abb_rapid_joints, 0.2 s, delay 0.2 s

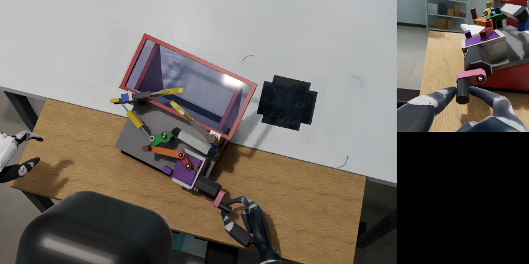R joints 1 4 -13 -22 -24 11 47, 357 -87 71, 21 95 -24, 97 -18 14, 14, tips 1 93 167, 1 131 180, -12 97 120, -32 101 120, -51 103 119. L joints 18 47 30 -44 12 11 -21, 310 324 214, 53 -50 -69, 82 8 57, 37, tips -13 106 157, -14 164 162, 5 116 106, 20 117 104, 41 119 105. Camera -16 -147 1315, 39 13 -91, 31 -95 0
T_ROB_R: MoveAbsJ [1.4,4.2,-13.1,-21.6,-24.5,10.8,46.7], vmax, fine, tool0;
T_ROB_R: g_MoveTo 13.8;
T_ROB_R: Set_thumb [1.1,93.2,166.7];
T_ROB_R: Set_index [1.3,131.4,179.6];
T_ROB_R: Set_middle [-12.0,96.7,120.1];
T_ROB_R: Set_ring [-32.1,100.7,119.6];
T_ROB_R: Set_little [-50.7,103.5,118.7];
T_ROB_L: MoveAbsJ [17.8,46.7,29.9,-43.7,11.9,11.2,-21.0], vmax, fine, tool0;
T_ROB_L: g_MoveTo 36.6;
T_ROB_L: Set_thumb [-13.3,106.1,156.7];
T_ROB_L: Set_index [-14.1,164.1,161.5];
T_ROB_L: Set_middle [4.7,115.9,106.3];
T_ROB_L: Set_ring [20.1,116.5,103.6];
T_ROB_L: Set_little [41.1,119.4,104.5];

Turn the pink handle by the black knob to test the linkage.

T_ROB_R: MoveAbsJ [0.0,3.4,-13.0,-17.7,-24.7,9.5,45.6], vmax, fine, tool0;
T_ROB_R: g_MoveTo 0.0;
T_ROB_R: Set_thumb [1.1,93.0,166.8];
T_ROB_L: MoveAbsJ [17.4,46.6,29.8,-44.0,12.0,11.4,-20.9], vmax, fine, tool0;
T_ROB_L: g_MoveTo 39.7;
T_ROB_L: Set_thumb [-13.3,106.5,156.6];
T_ROB_L: Set_index [-14.0,163.6,161.5];
